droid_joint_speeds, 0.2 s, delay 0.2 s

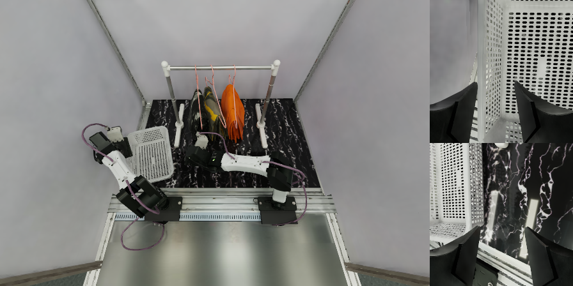R joints 70 105 80 -17 24 58, 202 156 162, 61 51 -61, 21 -85 -49, 56. L joints 46 69 58 -42 16 26, 227 503 177, 61 23 -76, 28 -96 -7, 45. Camera -171 7 963, 50 2 -86, 1 -100 -2

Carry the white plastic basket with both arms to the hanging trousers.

[-0.05, 0.36, 0.35, 0.04, -0.16, 0.01, 0.35, -0.02, 0.05, -0.07, 0.06, -0.08, 0.05, 0.48]
